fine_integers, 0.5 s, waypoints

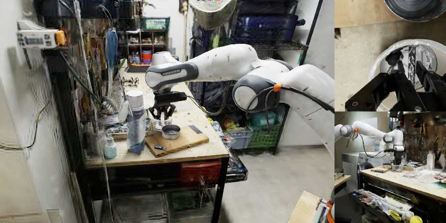R 772 -43 28, -2 -1 -100, 42 91 -1, 26. Camera 74 631 564, 63 -64 -44, -71 -70 1
77157,-4307,2820,-6692,-30530,146,2633

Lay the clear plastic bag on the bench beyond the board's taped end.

77317,-4010,1862,-6851,-30589,-18,0
